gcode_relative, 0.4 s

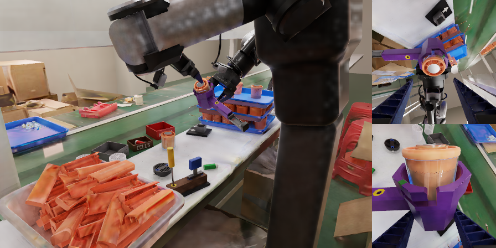R 349 -107 172, 42 60 -68, 91 -32 28, 68. L 349 -8 282, -6 -75 -66, 90 -32 28, 79. Camera -192 761 439, 57 -75 -34, -80 -60 -1

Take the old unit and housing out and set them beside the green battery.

T1 G91 G1 X0.0 Y0.0 Z0.0 A0.0 B0.0 C0.0 S26.5
T2 G91 G1 X1.0 Y-9.2 Z-9.5 A-0.6 B0.3 C-0.4 S79.8
